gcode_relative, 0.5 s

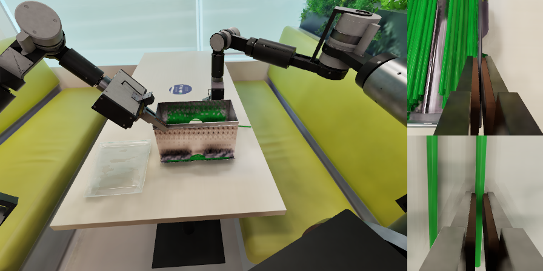R 707 -360 14, 0 0 -100, 89 -46 -1, 4. L 559 -110 155, -26 -62 -74, -92 38 0, 2. Base. Head -27 40. Camera 127 -28 469, 70 -33 -64, -44 -90 -1

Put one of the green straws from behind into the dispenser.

T1 G91 G1 X-0.9 Y-1.0 Z30.0 A-0.1 B0.2 C-0.2 S0.0
T2 G91 G1 X0.0 Y0.0 Z0.0 A0.0 B0.0 C0.0 S0.0
